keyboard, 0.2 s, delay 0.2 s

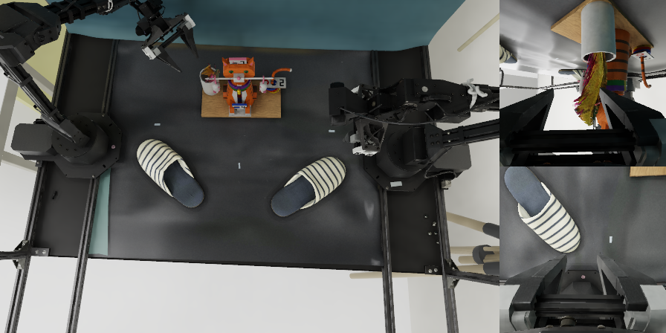R 241 723 263, -25 97 1, 4 0 100, 37. L -167 794 493, 54 64 -55, 71 1 70, 57. Camera 943, 1 97 23, 100 -1 0

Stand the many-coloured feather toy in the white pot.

-
